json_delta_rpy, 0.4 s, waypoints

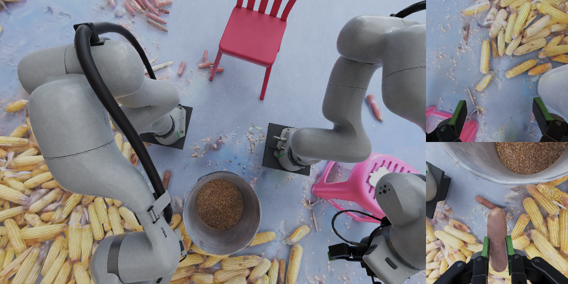R 402 -196 388, -32 -8 -95, 82 47 -31, 25. L 348 386 503, 45 -1 -89, 0 -100 1, 91. Camera 212 -40 1145, -20 -4 -98, -21 98 0

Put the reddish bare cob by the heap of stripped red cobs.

{"right": {"position": {"x": -8.6, "y": -152.8, "z": -61.8}, "rotation": {"roll": -3.2, "pitch": 5.1, "yaw": -23.0}, "grip": 0.00}}
